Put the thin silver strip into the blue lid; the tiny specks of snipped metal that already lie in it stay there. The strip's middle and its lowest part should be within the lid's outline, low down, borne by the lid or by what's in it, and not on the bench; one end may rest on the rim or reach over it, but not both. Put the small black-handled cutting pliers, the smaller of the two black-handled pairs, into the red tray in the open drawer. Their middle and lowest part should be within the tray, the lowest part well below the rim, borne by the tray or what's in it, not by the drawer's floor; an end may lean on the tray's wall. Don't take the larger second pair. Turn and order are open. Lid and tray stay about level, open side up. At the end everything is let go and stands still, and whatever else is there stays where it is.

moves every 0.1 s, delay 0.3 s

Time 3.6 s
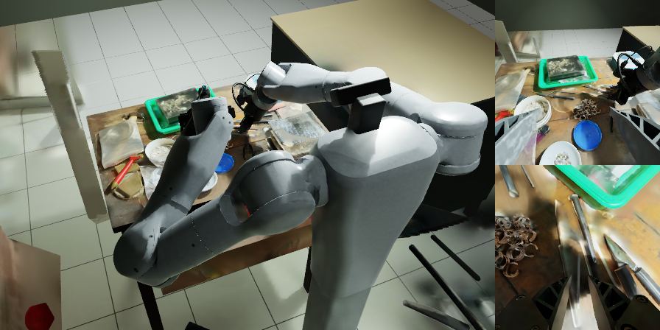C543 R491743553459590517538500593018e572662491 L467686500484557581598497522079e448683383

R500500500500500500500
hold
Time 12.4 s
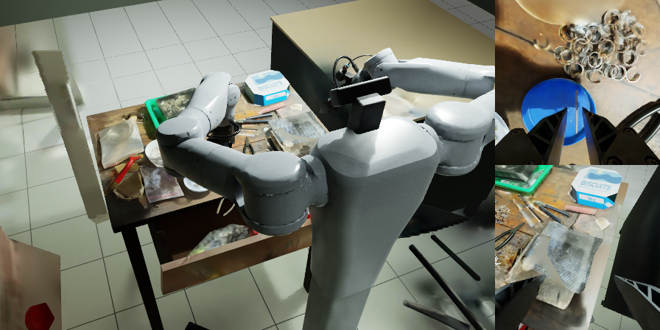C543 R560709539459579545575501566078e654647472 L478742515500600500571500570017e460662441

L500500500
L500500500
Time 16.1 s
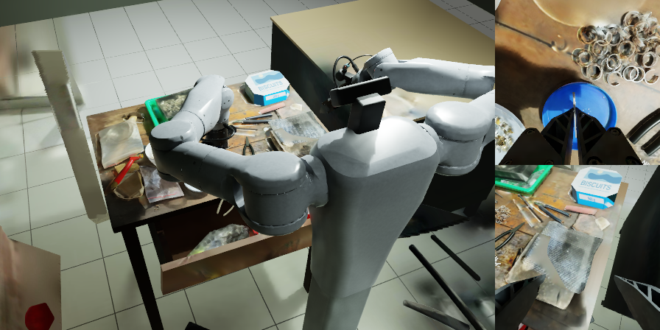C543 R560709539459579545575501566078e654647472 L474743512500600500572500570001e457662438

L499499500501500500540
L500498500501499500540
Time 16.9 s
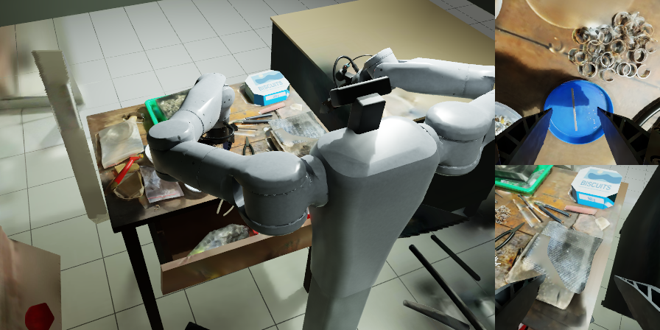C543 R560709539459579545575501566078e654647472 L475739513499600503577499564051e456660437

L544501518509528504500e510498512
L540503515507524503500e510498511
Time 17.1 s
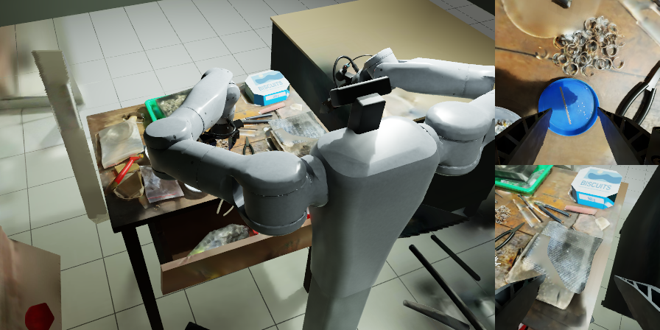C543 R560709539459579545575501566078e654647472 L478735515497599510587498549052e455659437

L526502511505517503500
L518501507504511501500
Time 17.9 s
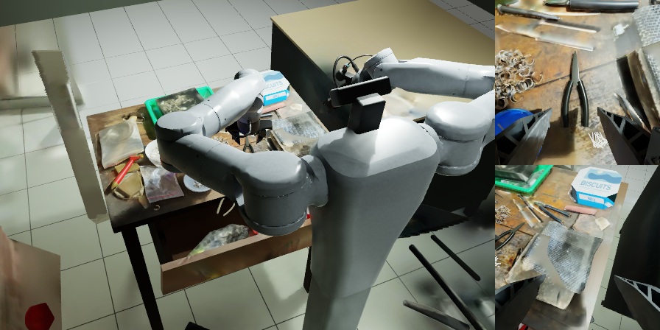C543 R560709539459579545575501566078e654647472 L497735524498597526600500507052e459659441

hold
hold
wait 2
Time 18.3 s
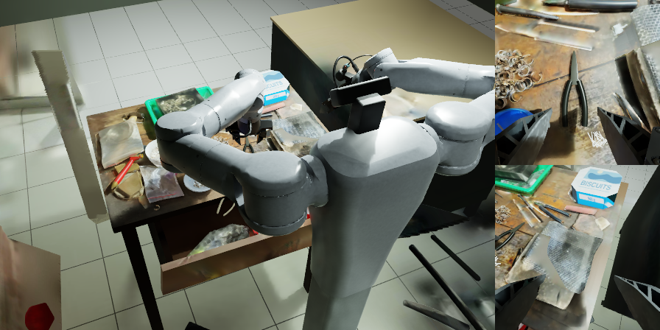C543 R560709539459579545575501566078e654647472 L497735524498597526600500507052e459659441

L499504502
L499508504500499500500
L500513505
L502515505
L501514502e505499505
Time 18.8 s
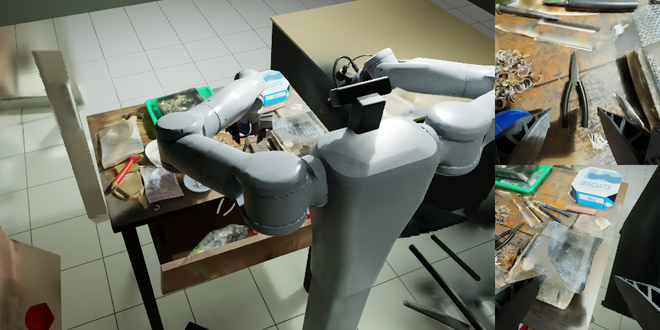C543 R560709539459579545575501566078e654647472 L497736525498597526600500507052e460659442

L501512501e503496504
L499506502
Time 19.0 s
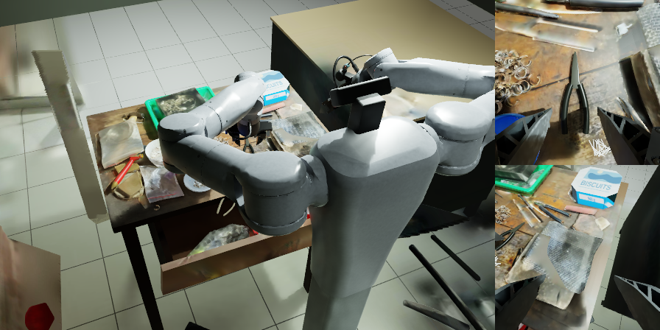C543 R560709539459579545575501566078e654647472 L497738526498597526600500508052e461660442

L499504502
hold
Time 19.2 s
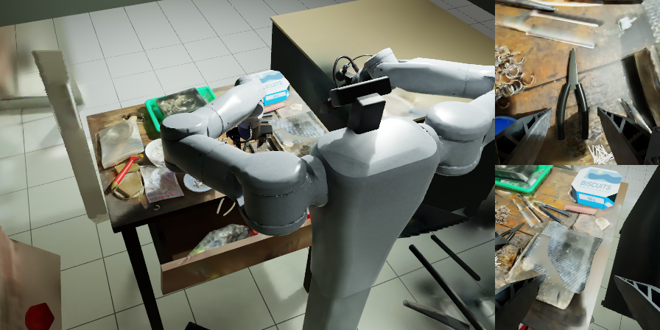C543 R560709539459579545575501566078e654647472 L497742526499597526600499508052e461660443

hold
hold
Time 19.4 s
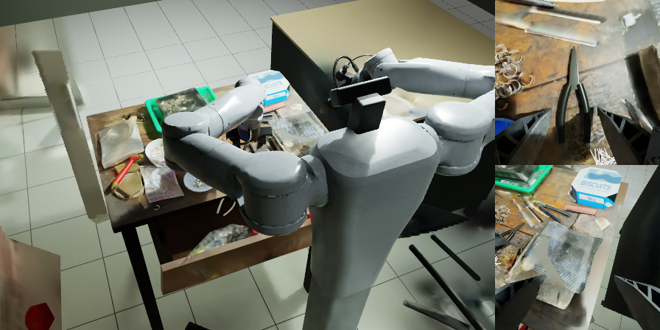C543 R560709539459579545575501566078e654647472 L497743526498597526600500508052e462660443

hold
L501500500500499500460
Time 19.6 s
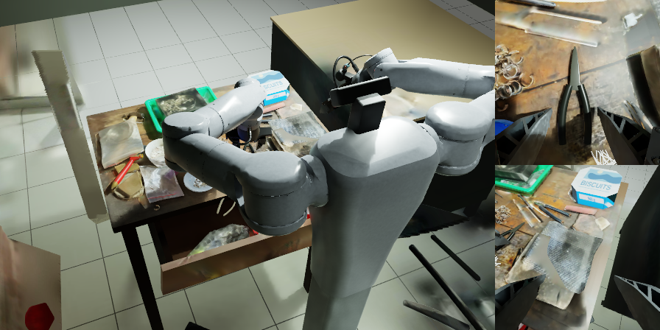C543 R560709539459579545575501566078e654647472 L497743526498597526600500508052e462660443

L501500500500499500460
L501500500500500500463
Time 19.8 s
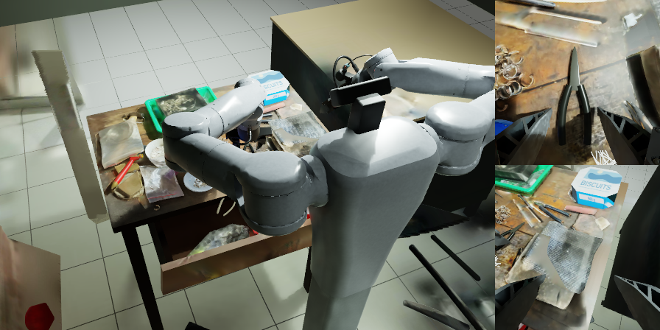C543 R560709539459579545575501566078e654647472 L497743526498597526600500508052e462660443

L501499500500500500469
L501499500500500500469
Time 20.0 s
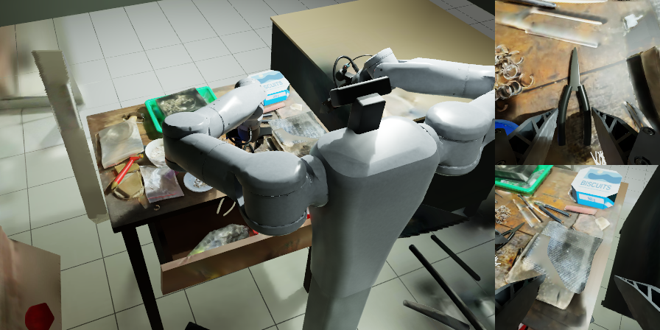C543 R560709539459579545575501566078e654647472 L497743526498597526600500509035e462660444

L501500500500500500469
hold
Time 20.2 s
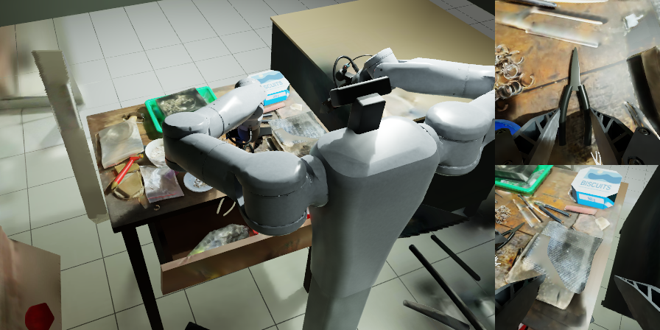C543 R560709539459579545575501566078e654647472 L497743526498597526600500509033e462660444

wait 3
L501492498500499500490
L502485496500498500490
L507474488501496500490
L513468477501494500490
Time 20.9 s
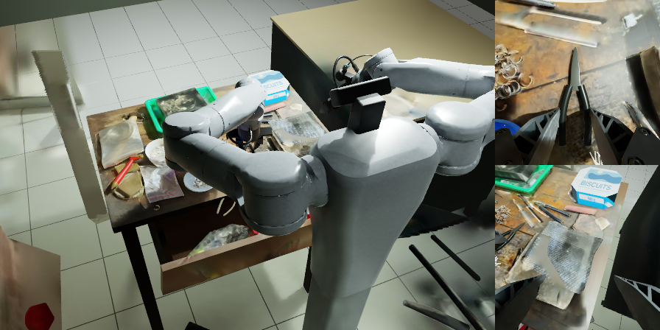C543 R560709539459579545575501566078e654647472 L497743526498597525600500509033e462660444

L524477461501493500490
L530489450501491500490
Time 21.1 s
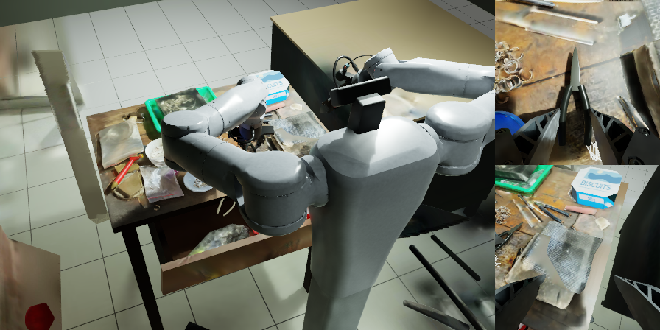C543 R560709539459579545575501566078e654647472 L498740524497597525599500511033e461659443

L535498442500492500490
L535500441500493500490
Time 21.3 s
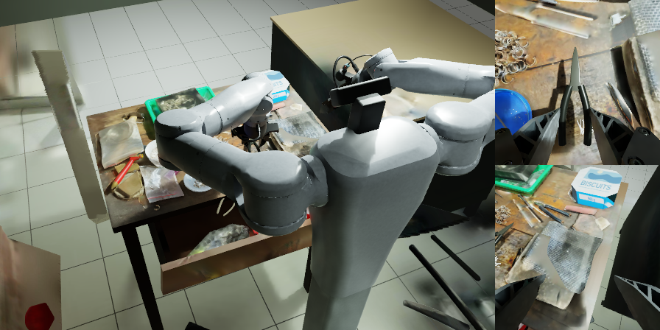C543 R560709539459579545575501566078e654647472 L502734518496597525599500517033e458657441

L536501440499493499490
L536502440499492499490e505497506
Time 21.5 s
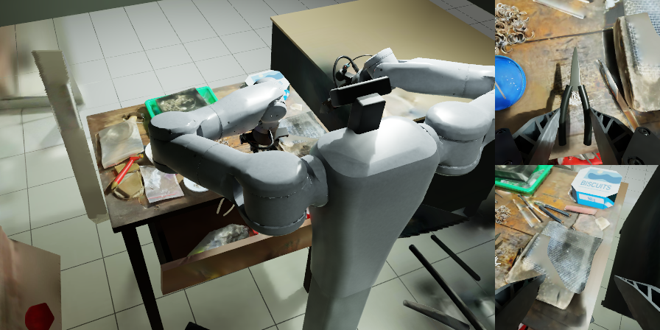C543 R560709539459579545575501566078e654647472 L508732507493596526597500524033e456657439

L531509449500495500490e508495511
L525513459
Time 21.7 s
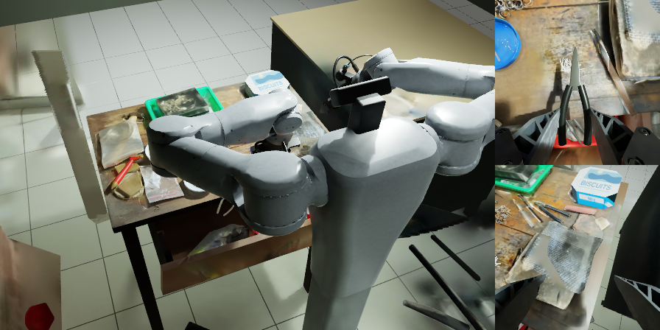C543 R560709539459579545575501566078e654647472 L516732495492596525595500531033e455658438

L516516474
L510516484
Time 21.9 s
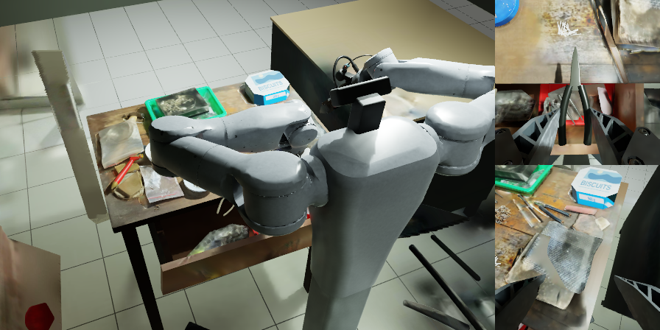C543 R560709539459579545575501566078e654647472 L523733483491597524593499537033e456658439

L503509494e504492506
L501503498e502488505
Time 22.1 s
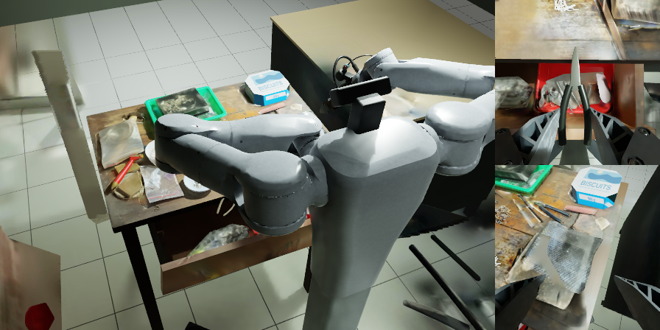C543 R560709539459579545575501566078e654647472 L527736476490596525593500537033e458659440

L497499504
L499500502
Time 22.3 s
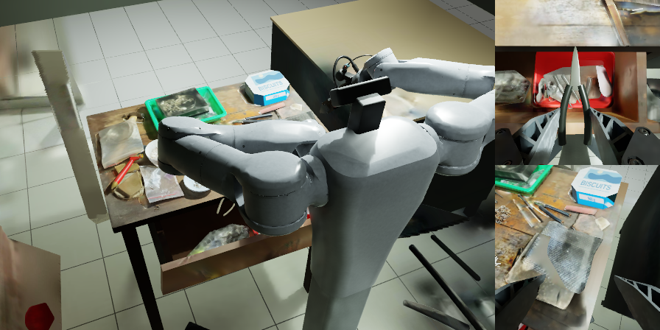C543 R560709539459579545575501566078e654647472 L529739473491597524593500537033e459660441

hold
hold
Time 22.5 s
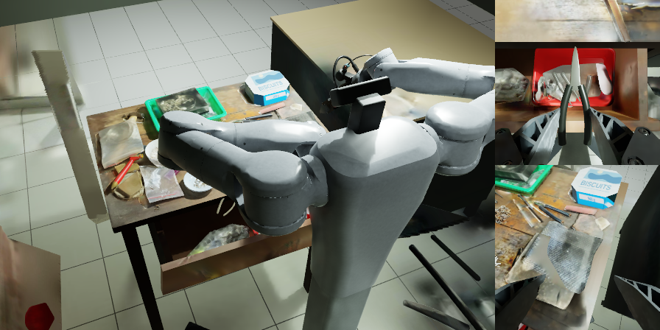C543 R560709539459579545575501566078e654647472 L529739473491597524593500537033e460658442

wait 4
L501508500
L501516500
L502528498
L502537499e511506508
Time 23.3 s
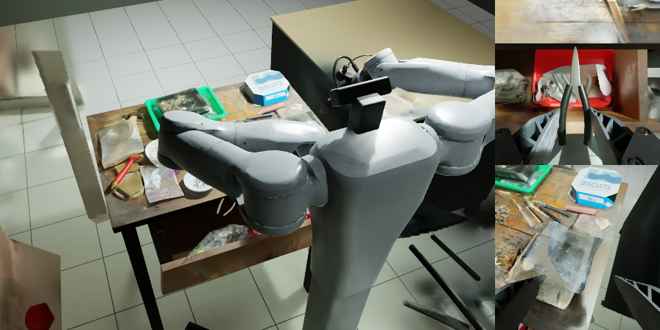C543 R560709539459579545575501566078e654647472 L529739473490596525593500537033e460658442

L499540504e511505508
L493537512
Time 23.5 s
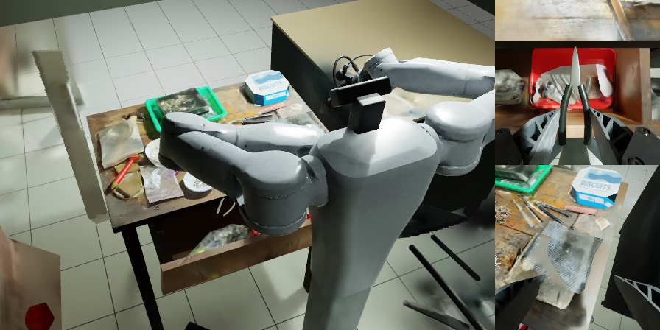C543 R560709539459579545575501566078e654647472 L529743474491596525593500536033e461659443

L493536514
L493537511
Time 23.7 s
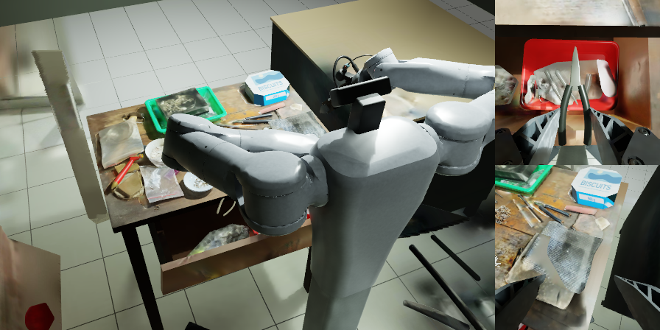C543 R560709539459579545575501566078e654647472 L530751474491596525593499536033e463661444

L495536508
L496534505
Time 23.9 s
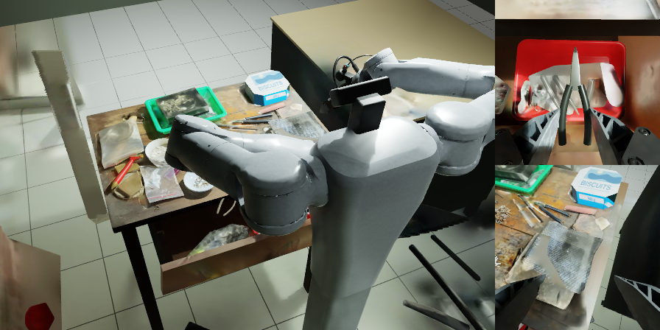C543 R560709539459579545575501566078e654647472 L528758477491596525593499536033e465663445

L499528501
L499523499
